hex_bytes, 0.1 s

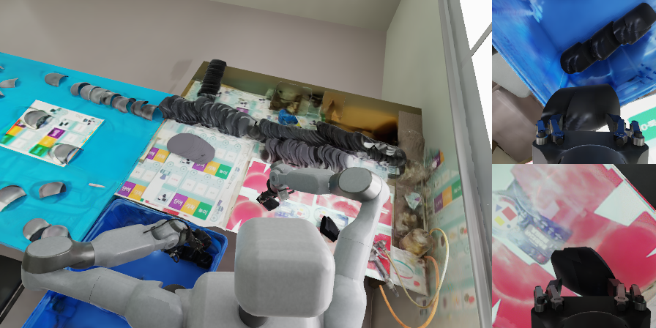R 122 1231 625, -9 98 16, -90 -1 -43, 66. L -195 1231 423, 27 94 21, -62 0 78, 65. Camera 1332, 1 83 56, 100 -1 0

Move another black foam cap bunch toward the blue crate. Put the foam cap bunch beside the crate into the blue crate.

7F588B8087DF805738B7C8957C48337D47F07A5B80
